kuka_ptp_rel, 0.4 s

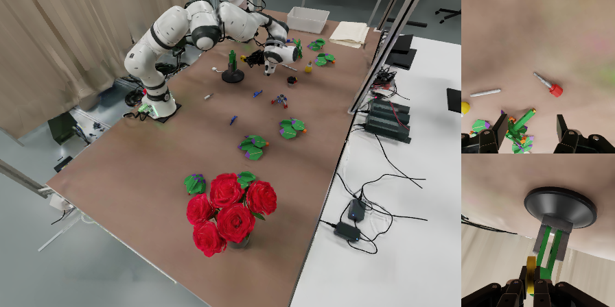R joints 19 52 28 -82 30 87 28, 284 -17 149, -90 18 -40, -5 -95 -31, 12. L joints -132 -13 58 -136 36 104 26, 228 196 215, 30 41 -86, -87 49 -7, 62. Camera 859 -1159 866, -32 51 -80, 86 50 -3

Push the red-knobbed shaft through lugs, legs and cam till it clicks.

R: PTP_REL {A1 1.31, A2 3.46, A3 -2.17, A4 -0.06, A5 0.69, A6 -0.28, A7 7.60}
R: GRIP(0.4)
L: PTP_REL {A1 3.70, A2 8.96, A3 10.33, A4 -5.67, A5 -12.78, A6 13.13, A7 -2.67}
L: GRIP(56.1)
